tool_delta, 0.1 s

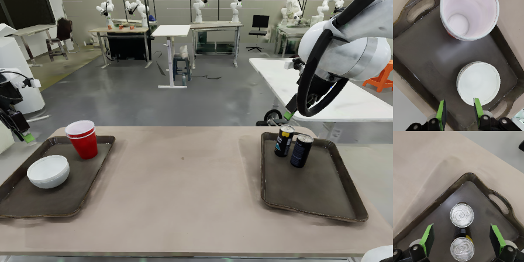R 338 364 666, -19 94 28, 83 0 56, 84. L -539 390 567, 24 97 -3, 83 -22 -52, 42. Camera 551, 0 54 84, 100 0 0

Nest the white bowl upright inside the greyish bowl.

R500500500500500500501 L499501493500499500540
